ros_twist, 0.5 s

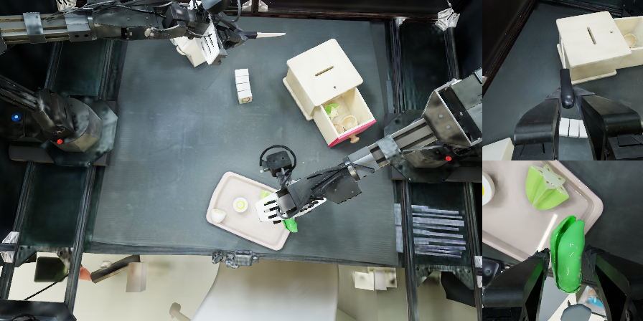R -199 -97 88, 0 0 -100, 34 -94 0, 32. L 174 30 245, 30 -79 -54, -93 -37 1, 11. Camera -293 6 912, 25 1 -97, 5 -100 0

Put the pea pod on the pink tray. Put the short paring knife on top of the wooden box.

right_twist: {linear: {x: -0.014, y: 0.031, z: -0.002}, angular: {x: 0.00, y: 0.00, z: 0.26}}
right_gripper: {position: 0.000}
left_twist: {linear: {x: -0.002, y: -0.100, z: -0.022}, angular: {x: -0.13, y: -0.05, z: -0.07}}
left_gripper: {position: 0.000}
